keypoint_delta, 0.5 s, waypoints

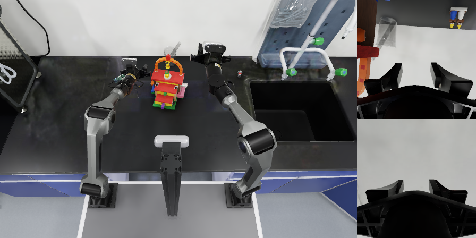R 135 648 722, -6 10 99, -99 -9 -5, 49. L -193 892 839, 21 34 92, -98 12 17, 52. Camera 1038, 2 87 50, 100 -2 0

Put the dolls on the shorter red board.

R527485492514495497506493503 L491503510489474508499474508
